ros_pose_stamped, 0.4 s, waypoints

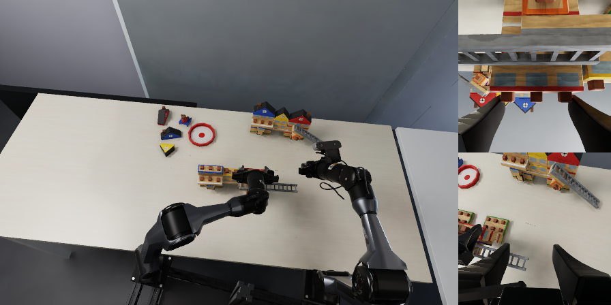R 346 -218 247, 57 25 -78, 24 -96 -14, 55. L 354 -26 160, 82 3 -58, -4 100 0, 77. Camera -120 43 1056, 51 3 -86, 10 -99 3
right_pose: {position: {x: 0.3457, y: -0.2181, z: 0.2470}, orientation: {x: -0.940, y: -0.093, z: -0.312, w: 0.104}}
right_gripper: {position: 0.0554}
left_pose: {position: {x: 0.3535, y: -0.0264, z: 0.1602}, orientation: {x: -0.021, y: 0.888, z: 0.008, w: 0.460}}
left_gripper: {position: 0.0771}

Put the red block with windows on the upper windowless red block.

right_pose: {position: {x: 0.3457, y: -0.2181, z: 0.2469}, orientation: {x: -0.940, y: -0.093, z: -0.312, w: 0.104}}
left_pose: {position: {x: 0.3535, y: -0.0225, z: 0.1554}, orientation: {x: -0.022, y: 0.888, z: 0.006, w: 0.460}}
left_gripper: {position: 0.0660}
